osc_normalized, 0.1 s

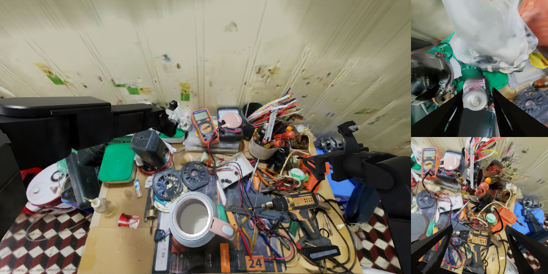R 411 -317 280, 55 16 -82, 26 -96 -1, 99. L 622 186 100, 22 -11 -97, -46 -89 0, 48. Base. Camera 219 27 730, 50 0 -86, -1 -100 0

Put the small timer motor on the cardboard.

[0.000, 0.000, 0.000, 0.000, 0.000, 0.000, -0.99, -0.015, 0.007, 0.004, 0.016, 0.009, 0.012, 0.89, 0.000, 0.000, 0.000]
